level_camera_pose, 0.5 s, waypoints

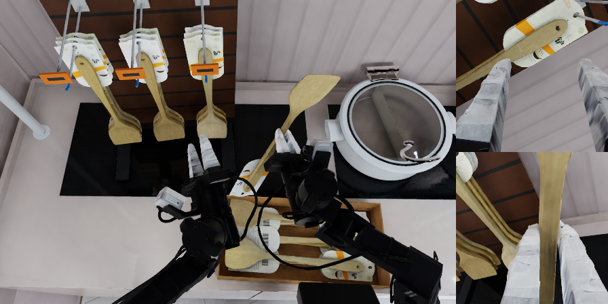R 117 649 343, -17 7 98, 91 40 13, 16. L -61 600 290, -29 -21 93, 49 -87 -5, 49. Camera 1042, 0 91 42, 100 0 0
R529662336483507598591540513016 L485650322471479593549413495049

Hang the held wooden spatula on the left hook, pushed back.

R530657335514488598534594507000 L484656320466485593511401488049
